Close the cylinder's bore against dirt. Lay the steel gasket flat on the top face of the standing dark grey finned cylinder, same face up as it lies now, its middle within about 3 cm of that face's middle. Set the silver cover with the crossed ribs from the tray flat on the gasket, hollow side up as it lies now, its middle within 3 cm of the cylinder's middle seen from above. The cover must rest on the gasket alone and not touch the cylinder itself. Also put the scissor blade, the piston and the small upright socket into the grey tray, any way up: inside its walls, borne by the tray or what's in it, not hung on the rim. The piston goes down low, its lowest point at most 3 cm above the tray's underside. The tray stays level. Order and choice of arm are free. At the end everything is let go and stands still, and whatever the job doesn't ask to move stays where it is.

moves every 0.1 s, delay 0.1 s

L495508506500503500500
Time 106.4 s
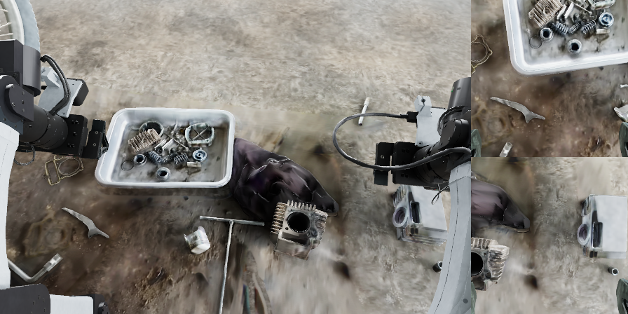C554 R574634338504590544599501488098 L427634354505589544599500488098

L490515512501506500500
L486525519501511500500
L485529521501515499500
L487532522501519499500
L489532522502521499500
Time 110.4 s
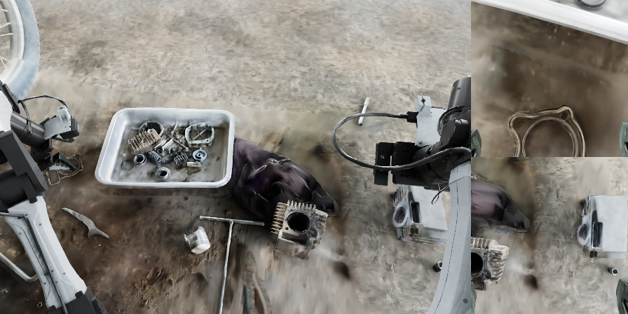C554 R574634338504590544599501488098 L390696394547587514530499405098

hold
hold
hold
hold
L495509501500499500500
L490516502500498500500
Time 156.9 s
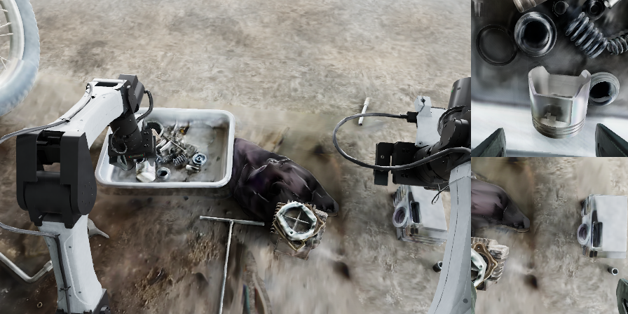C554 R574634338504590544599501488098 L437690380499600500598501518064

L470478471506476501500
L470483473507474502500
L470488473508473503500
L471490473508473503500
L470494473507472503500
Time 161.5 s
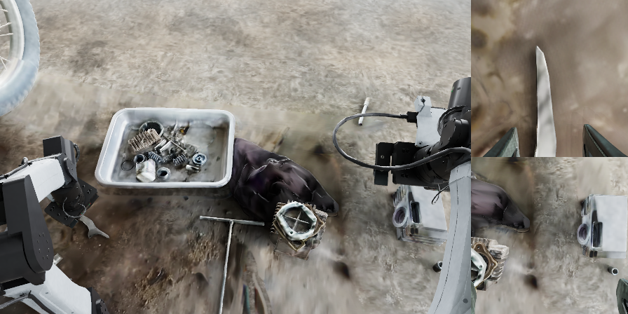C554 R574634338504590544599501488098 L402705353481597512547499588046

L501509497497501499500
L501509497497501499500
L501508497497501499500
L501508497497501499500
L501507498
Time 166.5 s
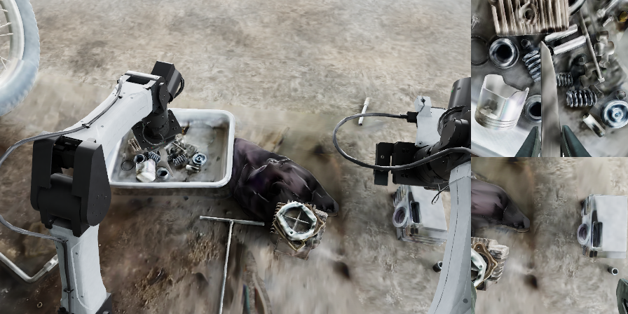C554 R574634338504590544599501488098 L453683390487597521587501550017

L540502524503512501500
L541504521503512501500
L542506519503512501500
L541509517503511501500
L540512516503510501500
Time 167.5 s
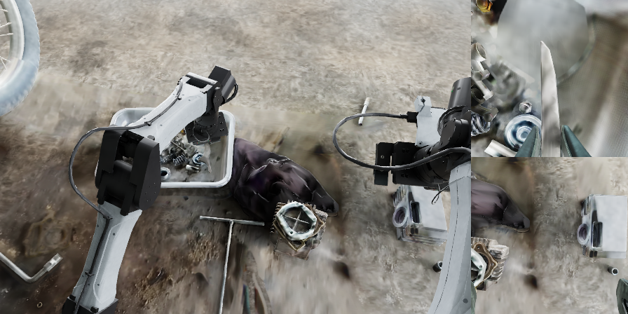C554 R574634338504590544599501488098 L479695402491597524596502526017

L511511509504503500500
L508511504502503500500
L506513501
L505513499
L505514499
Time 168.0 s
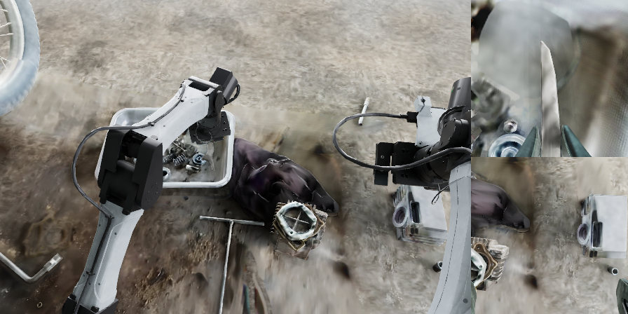C554 R574634338504590544599501488098 L481697405493596528597500524017

L504516499
L504514498
L504514499
L504513499
L504512499
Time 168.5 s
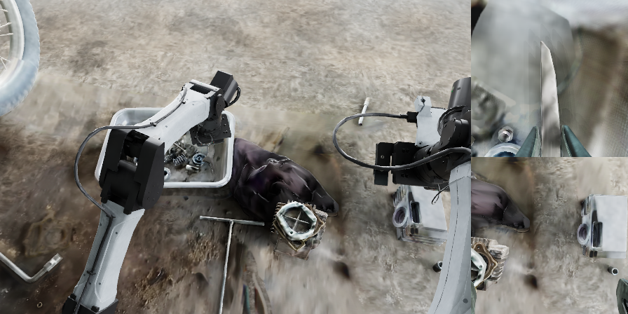C554 R574634338504590544599501488098 L481700406493596528597500524017

L503510498
L503508498
L503507498
L504507498
L504506499
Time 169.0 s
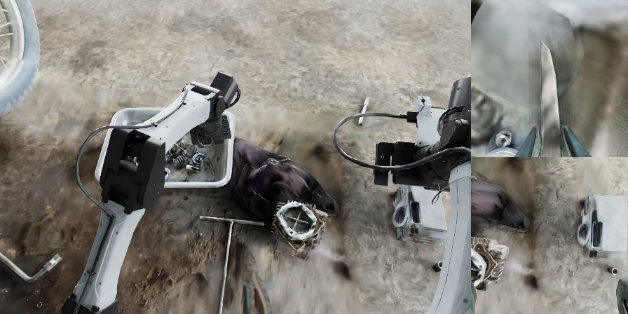C554 R574634338504590544599501488098 L481701406493596528597500524017

L503505498
L503504498
L502504498
L502504499
L502504499
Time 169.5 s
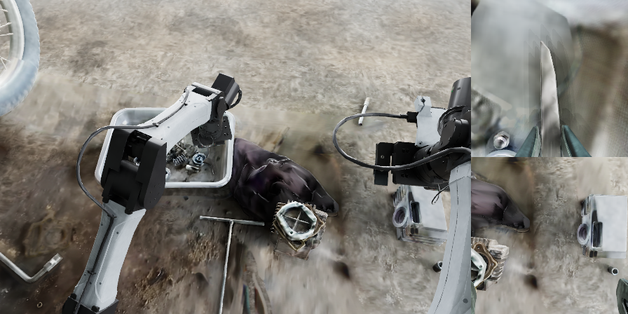C554 R574634338504590544599501488098 L482702406493596529597501523017

L502504499
L502504499
L501504499
L501503499
L501503499
L501503499
L501502499
L501501499
hold
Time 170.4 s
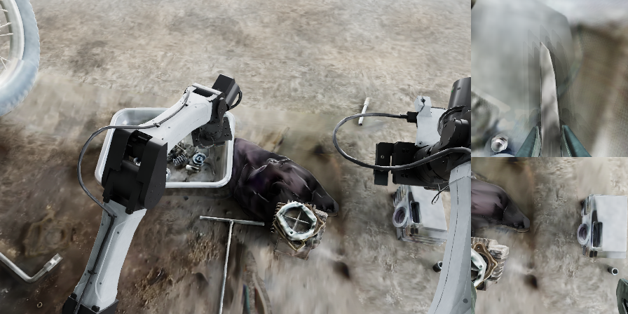C554 R574634338504590544599501488098 L482703406492596528597501523017

hold
hold
R500500500500500500460 L500500499499500500514
R500500500500500500460 L500500499499500500514
R500500500500500500470 L500497500500500500509
R500500500500500500489 L498490503
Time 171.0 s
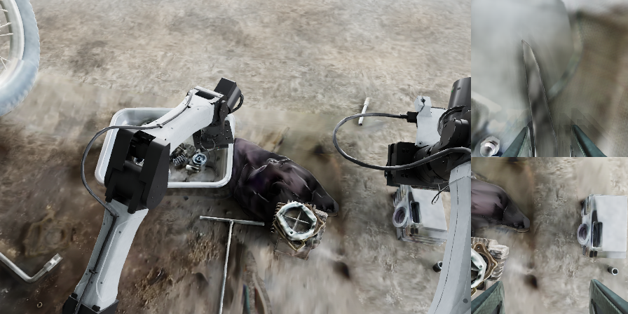C554 R574634338504590544599501488056 L483706405493596526598501522029

R500500500500500500495 L497488504
L497488504
L498488504
L499488504
R506508496 L500485505504499499500
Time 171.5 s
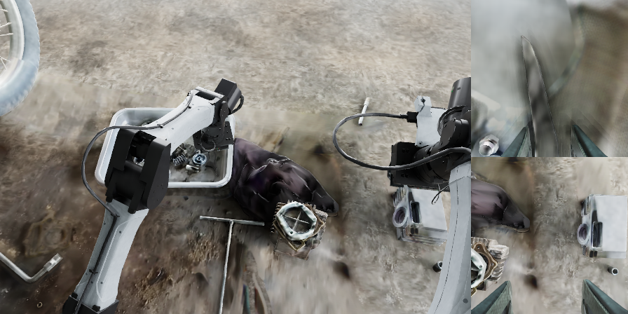C554 R574634338504590544599501488049 L483706404493597525598502522030

R513517493500501500500 L501481506505499499500
R519526489500502500500 L501473506504500499500
R520529486501501500500 L500466506504499499500
R520529484502501500500 L496461506505499499500
R519529484502500500500 L491460504506500499500
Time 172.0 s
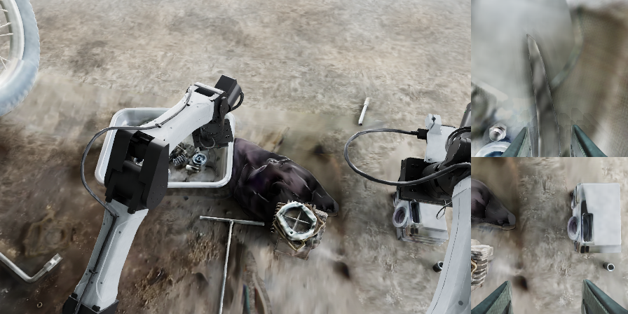C554 R582644335507590543598501482049 L483702404492597524598502522030

R519529483502500500500 L481459500506500499500
R519529483502500500500 L472461496506499499500
R519529483502500500500 L463469492504500501500
R518529484502500500500 L461476491503500501500
R517530486502500500500 L461481489502501502500
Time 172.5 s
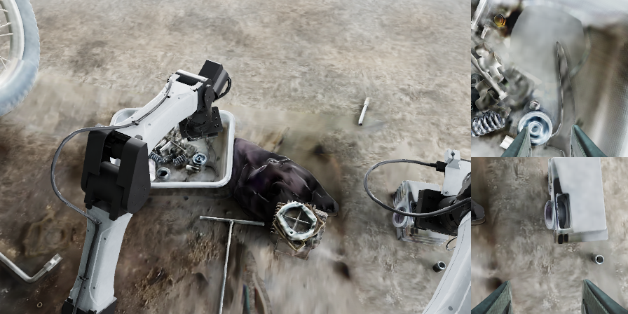C554 R593657328510590543597501475049 L475688401494595530597499524030

R517531487502500500500 L461482488502502502500
R517532488502500500500 L461482488503502502500
R517533489502500500500 L461482488503502501500
R516534490502500500500 L461484487503503501500
R516536490502500501500 L461486487503503501500
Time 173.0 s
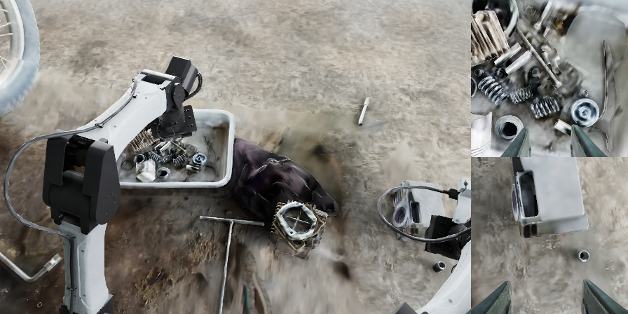C554 R602670322514589544595500470049 L460680396492594532597500525030

R515539490501501502500 L462488486502503501500
R515540490501501502500 L464488486502503501500
R514540491501501502500 L464489486502503501500
R514540492 L464490485502504500500
R512538494501500503500 L464490485502504500500
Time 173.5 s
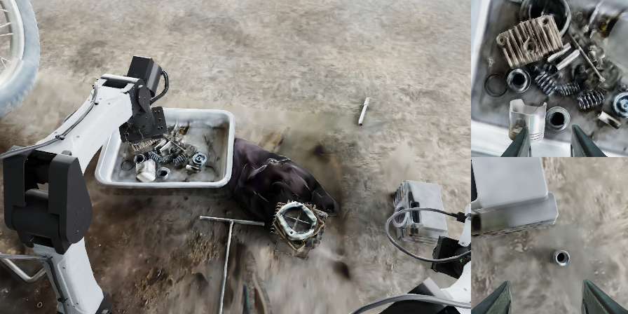C554 R611685318518588545593499465049 L444675390490593535597501526030

R509537496501500503500 L464491485502504500500
R503525498501499503500 L465491486502504500500
R497514499500498503500 L465492485501504500500
R496505500 L465492485501504500500
R497504501 L466492485501505500500
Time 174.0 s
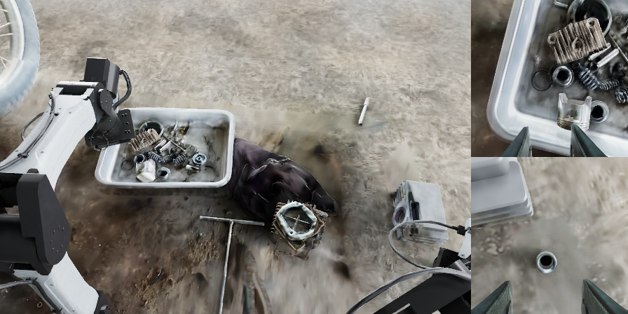C554 R615695317517588544593500463049 L427669384489592538596501527030

R497504501 L469493485501505500500
R497503501 L474494486500505500500
R497503500 L480496488500505500500
R498503500 L489500491499505499500
R499502500 L491501492499504499500
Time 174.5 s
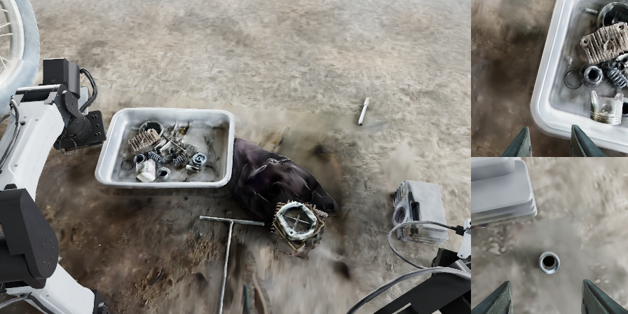C554 R615695317516588545593501464049 L415665380488591540597501526030

L491502492499504499500
L490501492499503499500
L491501492499503499500
L493501494499503499500
L493501494500503499500
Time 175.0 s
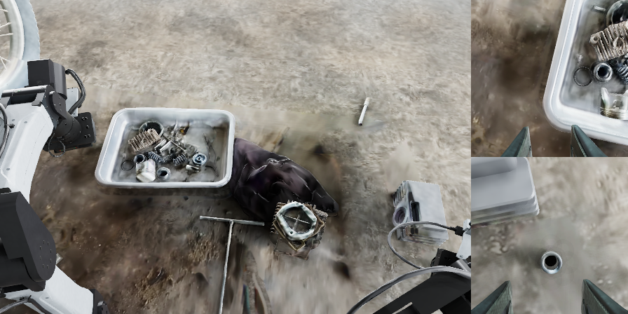C554 R614696317515588545594502465049 L411664378488591540597502525030

L493500494
L494500494
L497502496
L499503496499502498500
L501504497
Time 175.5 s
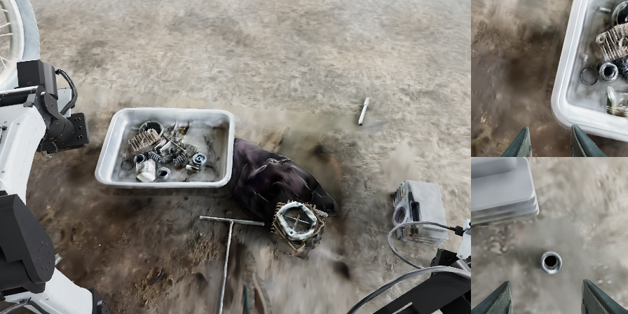C554 R614696317515588545594502465049 L408663377488590541597502524030

L500503497
L500503498
L500503498
L501503498
L501503498
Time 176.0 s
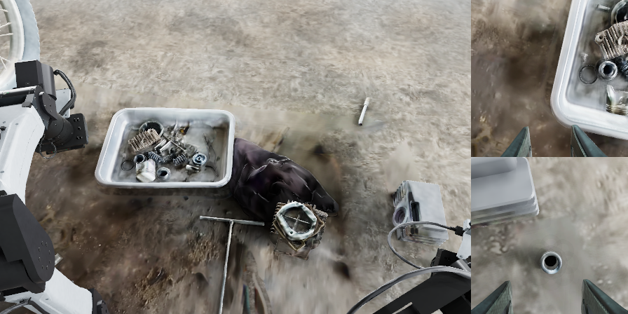C554 R614696317515588545594502465049 L408663376489591541597501524030

L501502499
hold
hold
hold
R502508504
R504515507
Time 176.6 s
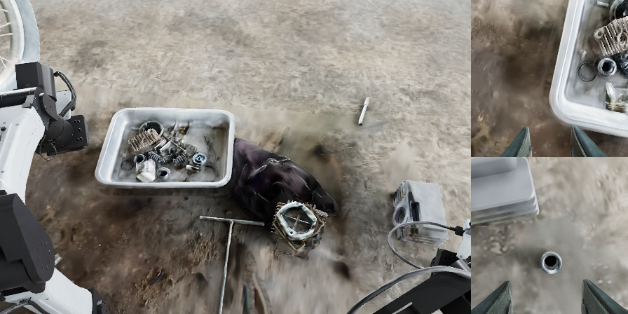C554 R615696317516588546594501465049 L408664376491591540597500523030

R501517506
R498517505
R498514506
R497513505
R497512504
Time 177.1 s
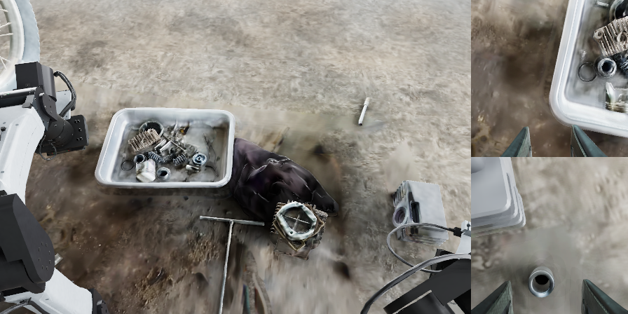C554 R617701319517587546594501465049 L408664376491591540597500523030

R497510504
R497509504
R497509504
R497509504
R497509503
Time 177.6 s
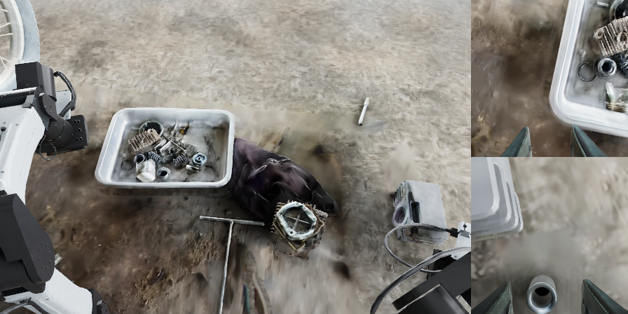C554 R618705320516587546594501465049 L408664376491591540597500523030

R496507502
R496504502
R496502502
R497502502
R497502502
R497502502
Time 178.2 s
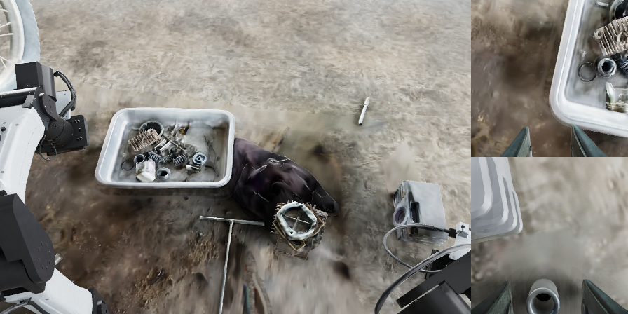C554 R617706321516587546594502465049 L408664376491591540597500523030

R498502501
R499502500
hold
hold
hold
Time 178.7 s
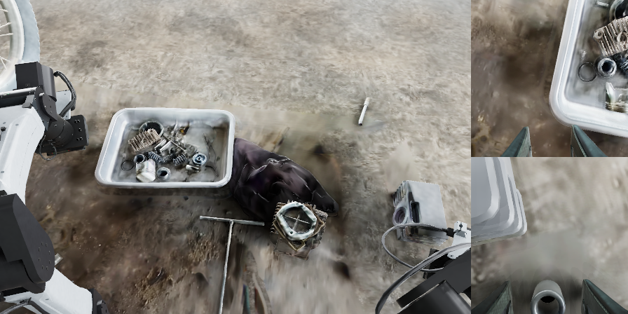C554 R617707321516588545593502464049 L408664376491591540597500523030

hold
R500500500500501500495
R500500500500501500495
R500500500500501500492
R500499500501500500492
R500499500500500500492
R500499500500500500492
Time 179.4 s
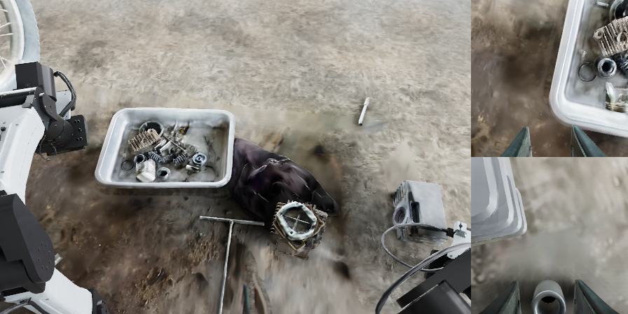C554 R617707321516588545593502464037 L408664376491591540597500523030

R500499500501500500492
R500499500501500500492
R500499500500500500492
R500499501500500500492
R500499501501500500492
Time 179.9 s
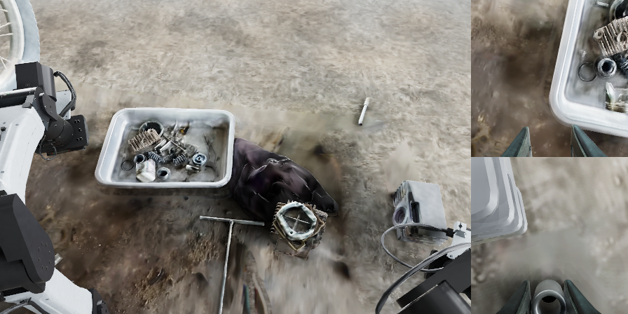C554 R617707321516588545593502464022 L408664376491591540597500523030

R501498501501500500492
R500499500500500500492
R500499500500500500495
R500499501500500500495
R503495502501500498506
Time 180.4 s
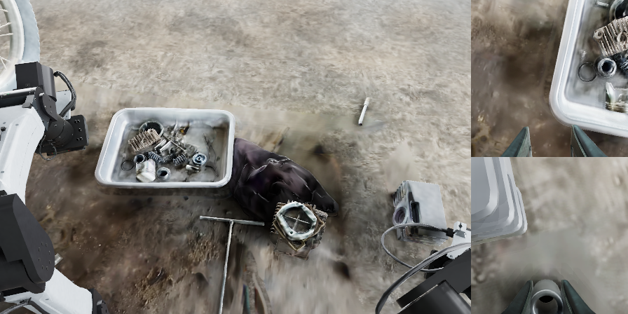C554 R617707321516588545593502463019 L408664376491591540597500523030

R505492503502500497500
R508486504503500495500
R511480506504500494500
R506473506503500494500
R501467506503499495500
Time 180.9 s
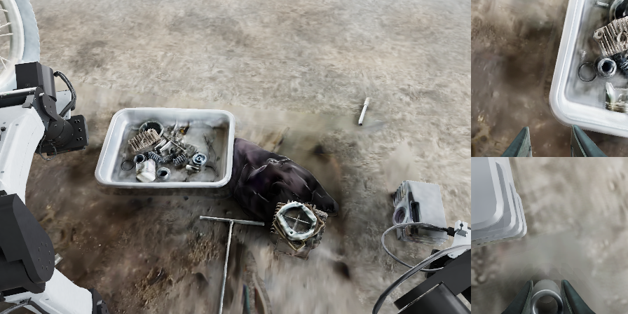C554 R617705321517587546593501463019 L408664376491591540597500523030

R490465506502499496500
R483466505502499495500
R475470504502499496500
R469476501
R463483500499500500500
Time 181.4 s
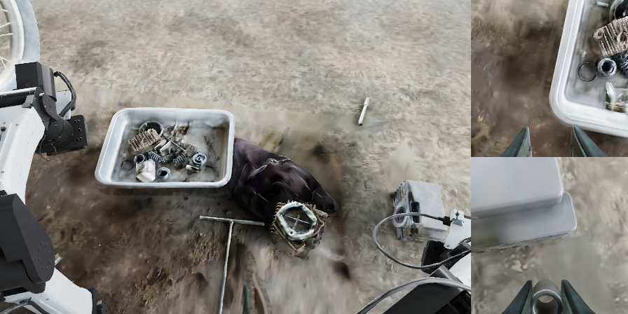C554 R609693323519585549594499466019 L408664376491591540597500523030

R462485500499500500500
R464485502
R464486503499501499500
R465486506
R466487507498502500500
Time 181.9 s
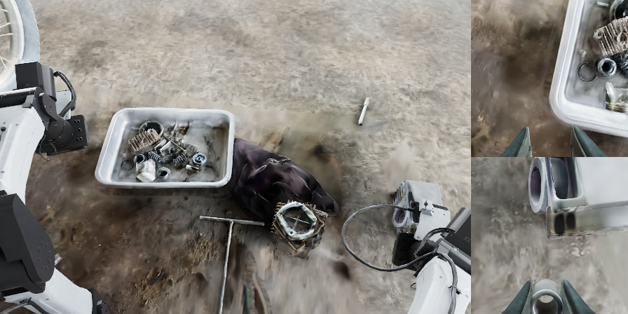C554 R591686325516585550596499472019 L408664376491591540597500523030

R469487509498503500500
R472483512499504499500
R474478517501505498500
R476474520502505497500
R477474522502505497500
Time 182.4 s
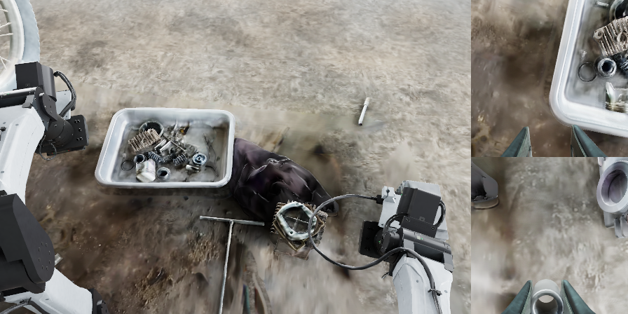C554 R574683330510587548598500479019 L408664376491591540597500523030

R477477523502505497500
R477480524501505497500
R476481524501505498500
R476481526501505498500
R476481527502504498500
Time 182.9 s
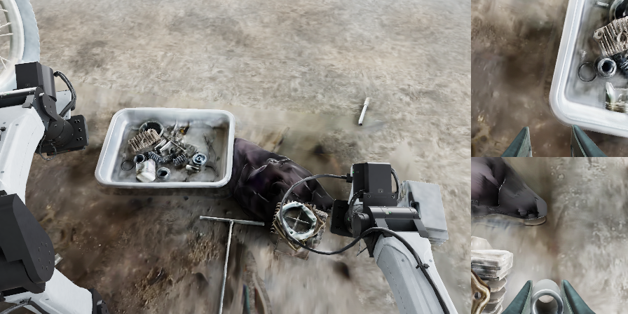C554 R559677339509588547598500482019 L408664376491591540597500523030

R475483528502504498500
R474484528502503497500
R473486528502503497500
R473487528502502497500
R472488528503502498500
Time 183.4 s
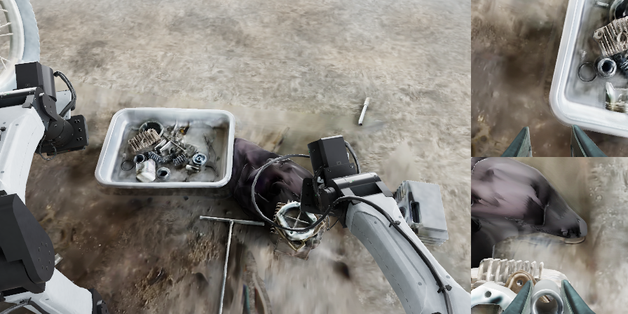C554 R545674349508588547599499484019 L408664376491591540597500523030

R471489529503502498500
R470491528502501498500
R470493528502501498500
R469496527502501498500
R468497526503501498500
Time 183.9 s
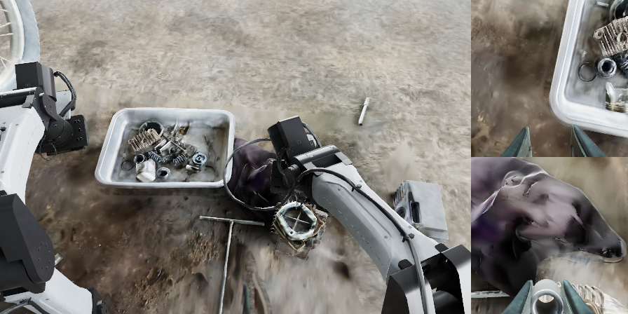C554 R530673359506588547599500488019 L408664376491591540597500523030

R467499525503501498500
R467499525503500498500
R466501526503500498500
R466502525503500498500
R465505523503500498500
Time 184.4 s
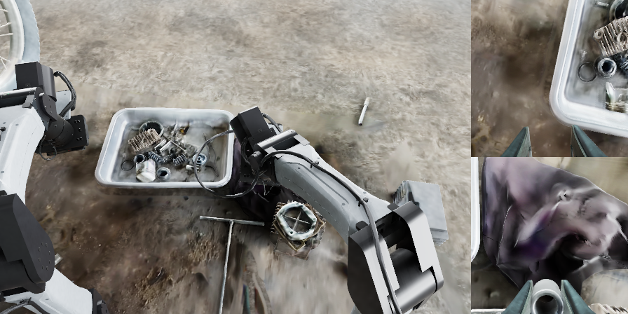C554 R515676367504589546600500491019 L408664376491591540597500523030

R465506522503500498500
R465507522503500498500
R465508522503500498500
R465509521503500498500
R466511520503500497500
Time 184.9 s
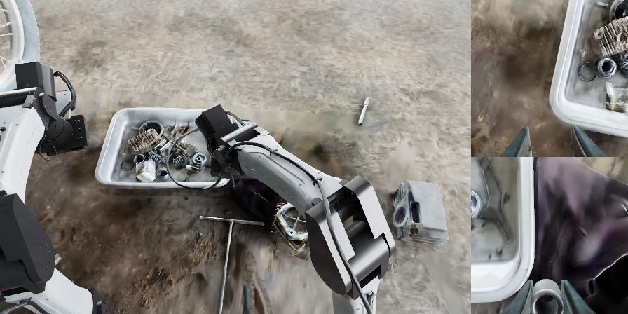C554 R498681373502589546600501495019 L408664376491591540597500523030

R466513519502500497500
R466514518502501497500
R466515518503501498500
R466516517503500498500
R468518516503500498500
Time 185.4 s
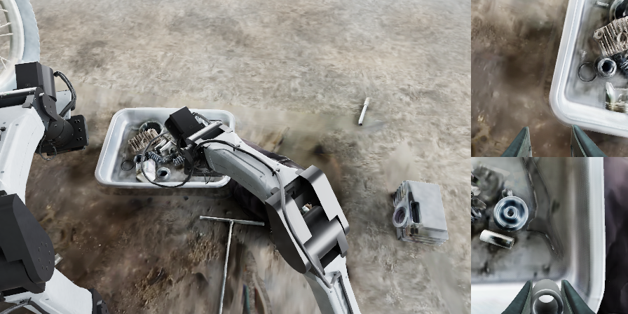C554 R482689379500589546600501498019 L408664376491591540597500523030

R472518514503501497500
R481514511502501497500
R488513509503501497500
R492512509503501498500
R493513509503501498500
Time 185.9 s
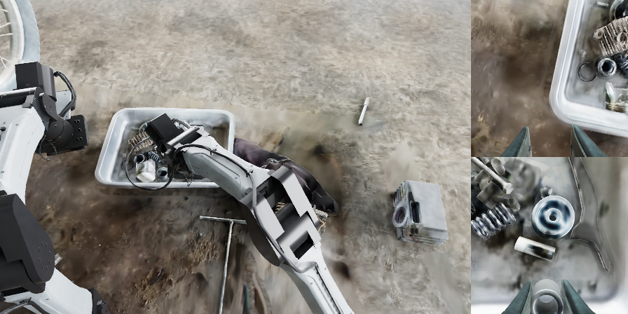C554 R473696382500589545600500499019 L408664376491591540597500523030

R493509509504501498500
R495508507504501498500
R497506507504501498500
R499507507504502498500
R501510506503502497500
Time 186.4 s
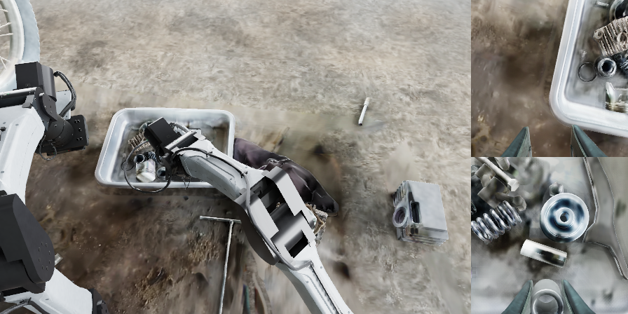C554 R471700383499589546600501500019 L408664376491591540597500523030

R502511504503501497500
R502513503502501497500
R504515502501501496500
R504513502501501496500
R504513501501501496500
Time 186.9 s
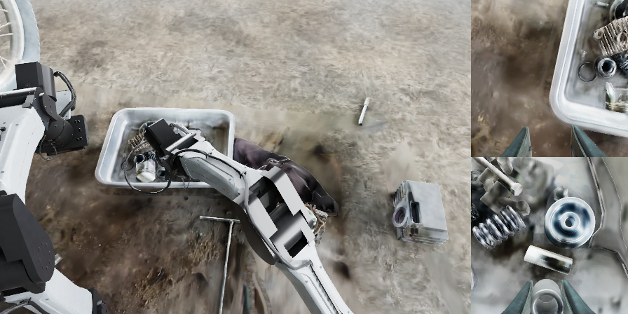C554 R470701384498588547600503499019 L408664376491591540597500523030

R504512501501501496500
R504511501501501495500
R504510501501501496500
R504509501501501496500
R503507501501501496500
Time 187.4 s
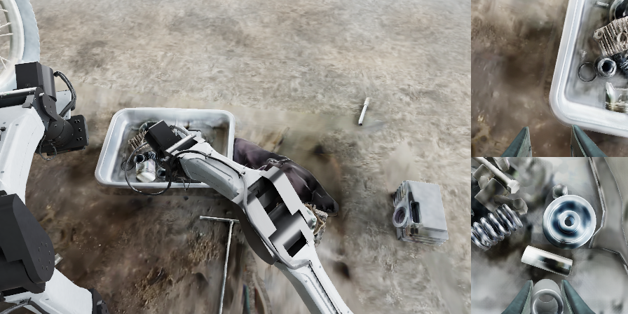C554 R470702384499588547600501499019 L408664376491591540597500523030

R503506500500501497500
R501506500
R501506499
R500505499
R500505498
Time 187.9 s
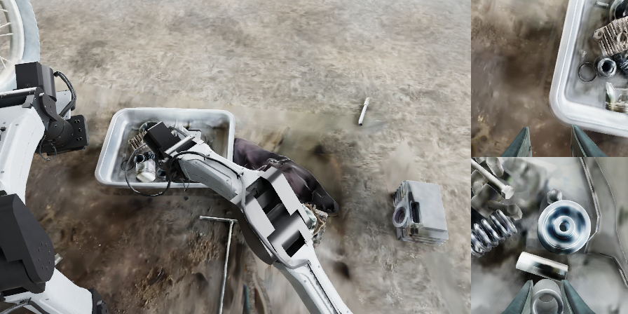C554 R471703385502587549600499498019 L408664376491591540597500523030

R500505498
R499504497
R499504497
R499503498
R499503498
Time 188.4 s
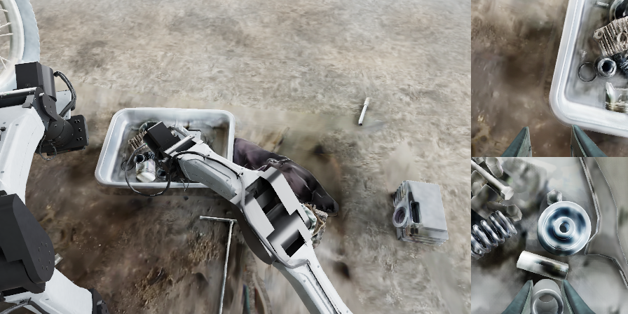C554 R471703385503587549600498498019 L408664376491591540597500523030

R500503498
R500503498
R500503498
R500503498
R500503498
R500503498
R500503498
R500503498
R500503498499499500514
R500503498499499500514
R501503498500500500509
R504503498
R505503498
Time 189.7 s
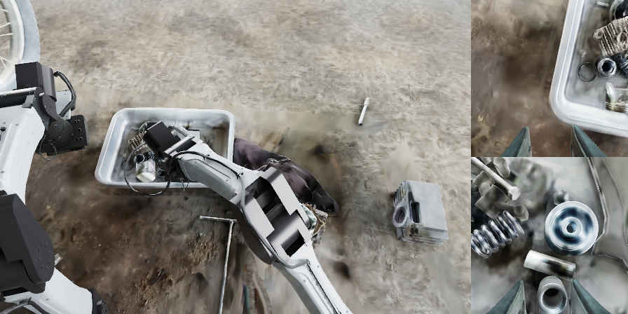C554 R470703385500587549600501498032 L408664376491591540597500523030

R505503497
R504500498
R503496499501500499500
R503487500
R503479499
R502470500
R501461502
R498463506504500501500
R496465510507500502500
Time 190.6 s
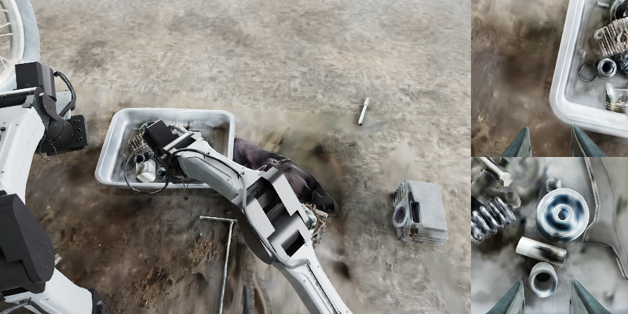C554 R471702382503590543600498498032 L408664376491591540597500523030

R496469513508500502500
R497471512509500502500
R497470513509500502500
R498470513509500502500
R498471512509500502500
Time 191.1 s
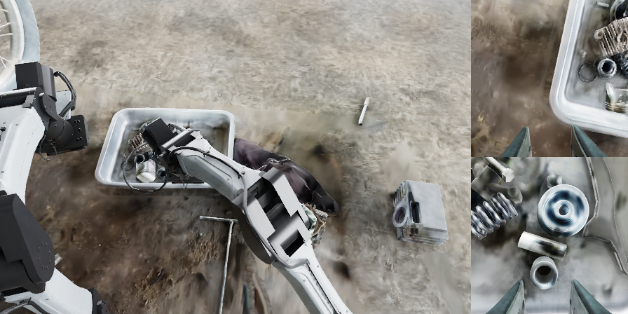C554 R471701381502591542600498498032 L408664376491591540597500523030

R499473511508500501500
R500475508506500501500
R499478506505500501500
R500484503503500501500
R501491501
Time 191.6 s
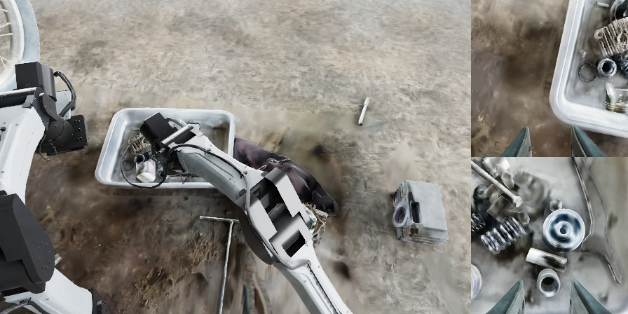C554 R470695384501588548600500498032 L408664376491591540597500523030

R501498499
R501502499
R501502499
R501502499
R500502499
R500502499
hold
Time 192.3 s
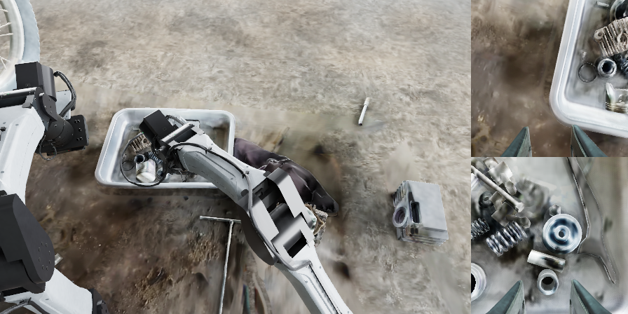C554 R470693385501587549600500498032 L408664376491591540597500523030

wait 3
R504492494
R507483489
R512472483
R515467478
R517468475
